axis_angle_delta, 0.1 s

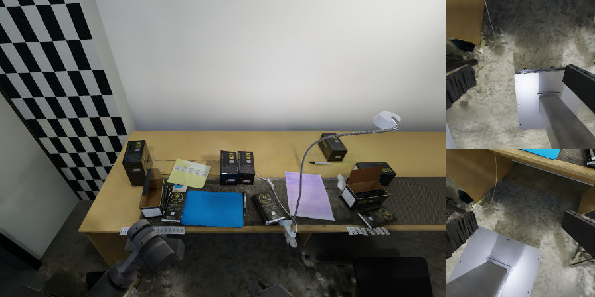R 275 -86 144, 58 22 -79, 37 -93 0, 96. L 379 202 146, 18 -1 -98, -7 -100 0, 96. Base. Camera 59 0 953, 75 -1 -66, 0 -100 1

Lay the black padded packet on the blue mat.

right position: 0.0 0.0 0.0; gripper: 9.6
left position: 0.0 0.0 0.0
base: 1.0 0.0 0.0
